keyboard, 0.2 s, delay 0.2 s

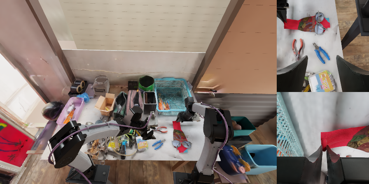R 340 837 472, 1 99 14, 3 14 -99, 8. L 115 684 304, 92 39 -6, -6 -1 -100, 59. Camera 885, 2 73 68, 100 -3 0

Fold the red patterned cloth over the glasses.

R> d1 r24 s25 i6 x8
